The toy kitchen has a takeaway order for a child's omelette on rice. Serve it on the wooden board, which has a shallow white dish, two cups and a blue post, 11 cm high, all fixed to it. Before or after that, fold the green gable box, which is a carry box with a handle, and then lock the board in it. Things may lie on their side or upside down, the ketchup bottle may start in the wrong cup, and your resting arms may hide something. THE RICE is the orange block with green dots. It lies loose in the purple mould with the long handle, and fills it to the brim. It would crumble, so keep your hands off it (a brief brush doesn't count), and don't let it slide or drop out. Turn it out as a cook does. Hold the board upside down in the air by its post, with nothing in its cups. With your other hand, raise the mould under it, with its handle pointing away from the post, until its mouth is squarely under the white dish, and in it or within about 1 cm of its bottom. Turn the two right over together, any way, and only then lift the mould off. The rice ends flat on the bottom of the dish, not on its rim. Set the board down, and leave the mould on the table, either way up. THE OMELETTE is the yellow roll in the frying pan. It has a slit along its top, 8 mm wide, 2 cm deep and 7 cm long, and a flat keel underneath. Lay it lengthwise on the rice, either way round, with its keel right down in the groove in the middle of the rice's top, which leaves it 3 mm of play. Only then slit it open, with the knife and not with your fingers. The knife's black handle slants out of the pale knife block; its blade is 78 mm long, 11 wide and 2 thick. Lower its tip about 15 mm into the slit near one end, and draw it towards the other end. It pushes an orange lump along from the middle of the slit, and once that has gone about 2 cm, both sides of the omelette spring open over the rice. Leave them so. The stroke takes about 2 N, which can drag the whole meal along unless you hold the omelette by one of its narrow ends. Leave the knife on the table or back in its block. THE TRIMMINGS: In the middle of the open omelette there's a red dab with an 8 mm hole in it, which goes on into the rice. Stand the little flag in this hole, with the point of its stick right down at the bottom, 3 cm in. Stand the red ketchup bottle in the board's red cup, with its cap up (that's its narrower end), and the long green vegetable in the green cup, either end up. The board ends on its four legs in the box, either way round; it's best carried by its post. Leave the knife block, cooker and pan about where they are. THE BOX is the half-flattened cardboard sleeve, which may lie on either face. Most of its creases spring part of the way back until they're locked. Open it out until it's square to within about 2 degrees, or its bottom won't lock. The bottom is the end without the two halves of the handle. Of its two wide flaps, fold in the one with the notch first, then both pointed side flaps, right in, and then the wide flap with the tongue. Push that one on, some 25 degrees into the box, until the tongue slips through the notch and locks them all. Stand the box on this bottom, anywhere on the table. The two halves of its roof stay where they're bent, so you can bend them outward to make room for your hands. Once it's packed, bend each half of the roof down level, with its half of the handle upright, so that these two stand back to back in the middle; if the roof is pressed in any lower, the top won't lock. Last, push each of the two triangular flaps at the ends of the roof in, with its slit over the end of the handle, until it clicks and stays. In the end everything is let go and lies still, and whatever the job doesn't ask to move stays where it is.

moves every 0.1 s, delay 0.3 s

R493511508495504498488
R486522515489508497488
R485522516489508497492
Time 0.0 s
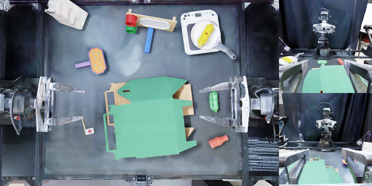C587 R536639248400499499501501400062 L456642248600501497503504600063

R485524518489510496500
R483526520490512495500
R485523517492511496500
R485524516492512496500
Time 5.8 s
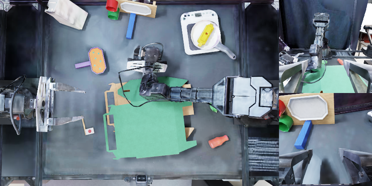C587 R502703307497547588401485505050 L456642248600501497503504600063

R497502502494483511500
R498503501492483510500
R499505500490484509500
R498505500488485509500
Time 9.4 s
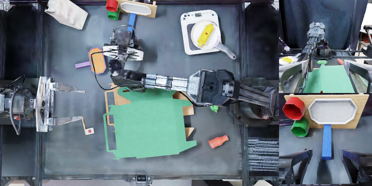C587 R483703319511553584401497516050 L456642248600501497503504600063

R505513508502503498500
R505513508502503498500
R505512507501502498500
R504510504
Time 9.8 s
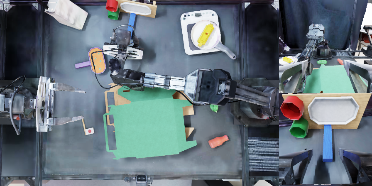C587 R484705321513551585401497517050 L456642248600501497503504600063

R504508502
R504508502
R503508501
R503507501
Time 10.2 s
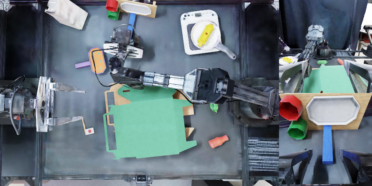C587 R484706322514551585402496518050 L456642248600501497503504600063

R502504501
hold
hold
hold
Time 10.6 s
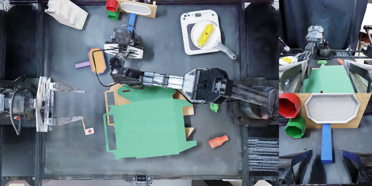C587 R485708323515550585402498518050 L456642248600501497503504600063

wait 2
R502504506
R504507512
R505509515501500499500
R506510514
R504507507
R502505504
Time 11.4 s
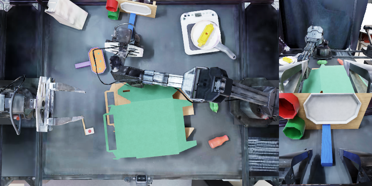C587 R485709326515550585402497519050 L456642248600501497503504600063

R501505503
R502506504
R503506505
R502505503
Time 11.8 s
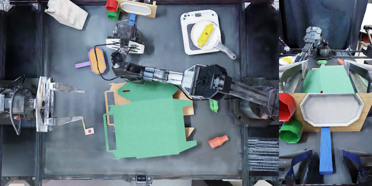C587 R486710328515549586402498519050 L456642248600501497503504600063

R501505501
R501506500
R500505499
R500506499
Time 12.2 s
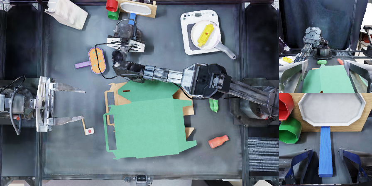C587 R487712330516549586402498519050 L456642248600501497503504600063

R500506499
R500506499
R501507498
R501507498
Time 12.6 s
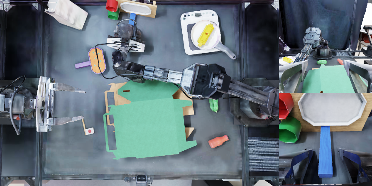C587 R487712330516549586402498519050 L456642248600501497503504600063

R501507498
R501507498
R501506498
R501506498
R501505498
R501506498
R500505498
R501505498
R500505498
R501505498
R501505498
R501506499
R500506498
R501505498
R501502498
R501498498
hold
R501499498
R500499498499500500460
R501499498499500500460
R500499498499500500463
R500499498499500500479
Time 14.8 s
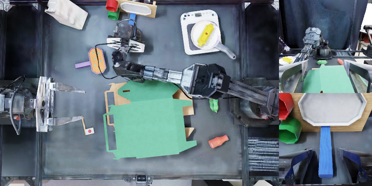C587 R487712330516548586402498519038 L456642248600501497503504600063

R500499498499500500479
R500499498499500500479
R500485498
R500471498
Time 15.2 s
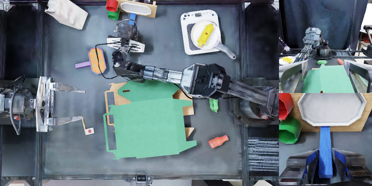C587 R487712330516548586402498519022 L456642248600501497503504600063

R500472499
R499475499
R498477501
R498477501
R498477501
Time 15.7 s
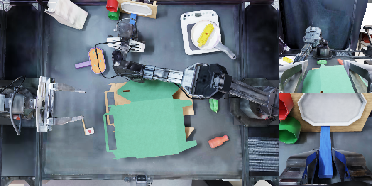C587 R487711329517551584402500520022 L456642248600501497503504600063

R497477501
R497481501
R498489501
R499494501
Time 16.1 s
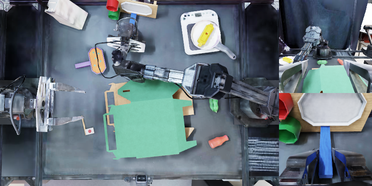C587 R487709329517551585402499520022 L456642248600501497503504600063

R499497500
hold
hold
hold
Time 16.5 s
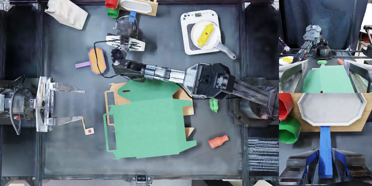C587 R487706330516549585402498520022 L456642248600501497503504600063

hold
R504488495492498499490 L501503504500500500479
R508478490485496499490 L503505509500499501479
R512476487480495500490 L504510517501499502488
R515483487478495499490 L505513521503499502500
R516492490479496499490 L505521528505499504500
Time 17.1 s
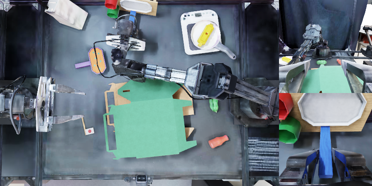C587 R487703328515553583402501518022 L456642248600501497503506600049

R515496490481497499490 L504527532505499505500
R512498491484498499490 L503525529503499504500
R510500490484497499490 L500526528502499504500
R510500490484497499490 L498526528500499504500
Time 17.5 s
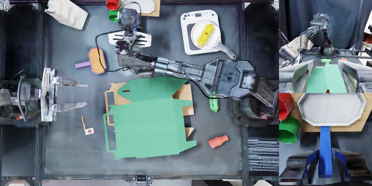C587 R492694323510573568401506509022 L458648258600504500500505600043

R511500491484498499490 L497526532500498503500
R508502494489499500490 L497518522
R508501494489499500490 L495520520500499502500
R509502492487498499490 L492523522500499503500
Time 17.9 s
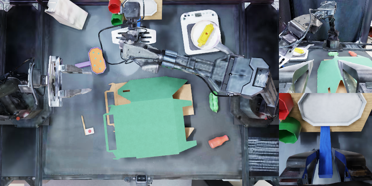C587 R494692320509582556400508503022 L458656267600508501498504600043

R510501490485498499490 L490528529500497503500
R507501494489499500490 L492519521500498502500
R506501494489499500490 L490520517500498502500
R506500492487498500490 L487524519501498503500
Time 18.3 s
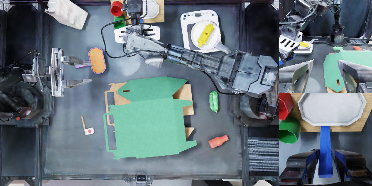C587 R497691317508589544400510499022 L456663276599512502497504600043

R507499491485498500490 L484528524501497503500
R504498495489499501490 L488520517
R503497495489499501490 L486519514500498501500
R504497493487498501490 L484523514500499502500
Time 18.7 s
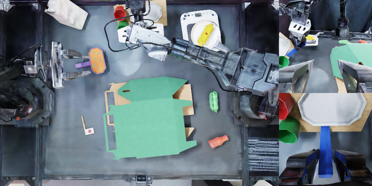C587 R501690314509595530401512493022 L452673284599516505494504600043

R505496491486498501490 L479528519500497503500
R502497494490499501490 L485519514501498502500
R502498495489499501490 L483519510501498502500
R503499493487498501490 L480523508502498503500
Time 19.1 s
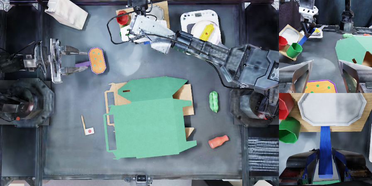C587 R503689311510598517401512488022 L446682289598519507492505600043

R506499492485498501490 L475528510501497503500
R503501495489499501490 L482519506501497502500
R502500494489499501490 L480519502501497503500
R503501491487498500490 L477522498501498504500
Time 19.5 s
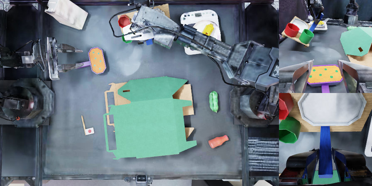C587 R505687309510599506402511484022 L441689292597522509490504599043

R504501490484497500490 L471527497500497505500
R502504494488499500490 L479519496500497503500
R503507493486499500490 L482517485500497505500
R504510490483497499490 L482518474500496508500
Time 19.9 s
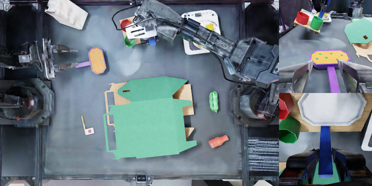C587 R507685306510599494403509479022 L433697294596526512487503599043

R505511490483497498490 L483516474499495509500
R505512490482497498490 L503512484499496505500
R505513489482497499490 L520509491
R504513489483497499490 L527507493
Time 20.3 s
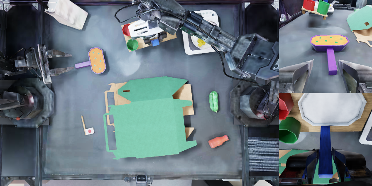C587 R510683303512597478404506474022 L425705290592534518480501598043

R501512493488499499490 L518503493
R500518495490500499490 L507500496
R499522496491500500490 L502498497
R500525496491500499490 L501497496
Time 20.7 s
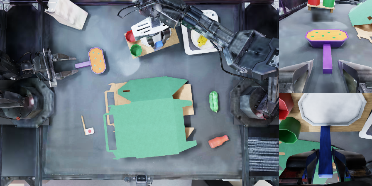C587 R513683300514593465405503469022 L431709289592535518480501598043

R501525495492500498490 L501497495
R501524495493500498490 L501497495
R501524496494501498490 L501497495
R500523497495501499490 L501498497
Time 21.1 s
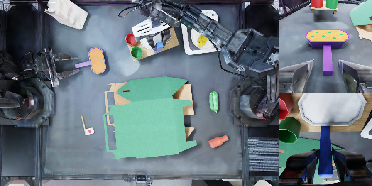C587 R513686299515590460405501468022 L432709289591536520479501598043

R500522497495501499490 L500498499
R500520498495501499490
R499519497495501499490
R499518497495501498490
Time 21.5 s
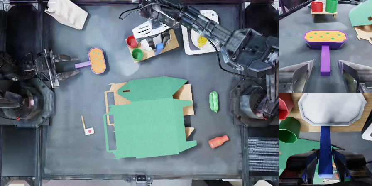C587 R513689299515590459406500467022 L432708288592535519479501598043

R500517497495502498490
R500516497496502499490
R499515497496501499490
R499513498496501499490
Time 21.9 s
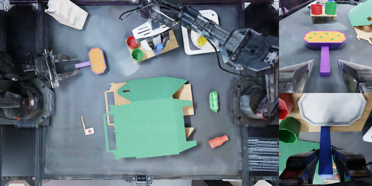C587 R513690299515590459406500467022 L432708288592535519479501598043

R500512498496501499490
R500510498496501499490
R500506499
R500504499
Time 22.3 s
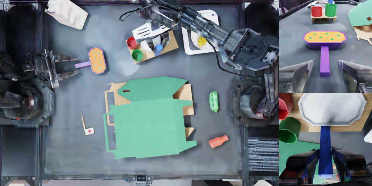C587 R513692298515589457406501467022 L432708288592535519480501598043

hold
hold
hold
hold
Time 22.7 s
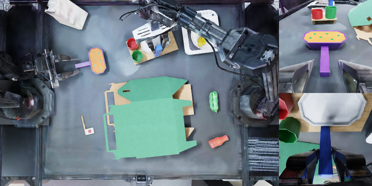C587 R513694298515588455405500468022 L432708288592535519480501598043

R500500500500500500529
R500500500500500500529
R500500500500500500524
R500500500500500500506
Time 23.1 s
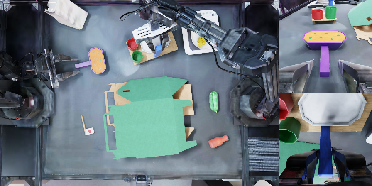C587 R513694298515588455405500468024 L432708288592535519480501598043

hold
hold
hold
R500500500508500502500
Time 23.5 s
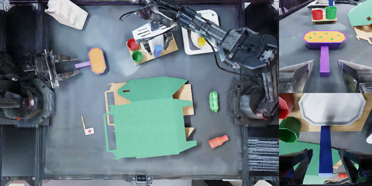C587 R513694298515588455405500468050 L432708288592535519480501598043

R500500501516500505500
R499495500521499508500
R497491497523498509500
R497492497523499509500
R498493498523499509500
R498493499523499509500
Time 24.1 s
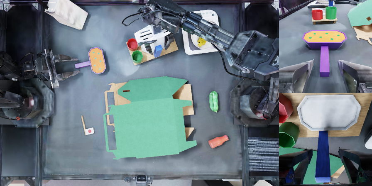C587 R514696299511595469405501469050 L432708288592535519480501598043

R498493499523499509500
R498492500523499509500
R498493499523498509500
R498494500523498509500
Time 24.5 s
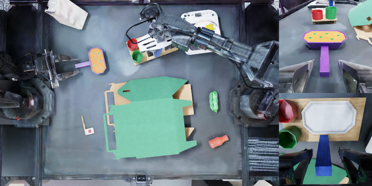C587 R514695299500600498405500469050 L432708288592535519480501598043

R497494499523498509500
R497494499523498508500
R497494499523497508500
R497494499523497508500
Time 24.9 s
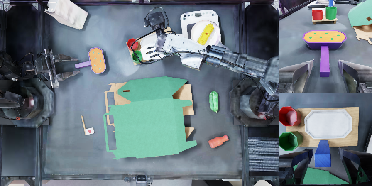C587 R514694299491597524405499470050 L432708288592535519480501598043

R497494499523497508500
R497495498523496508500
R497494498524496507500
R497495498524496507500
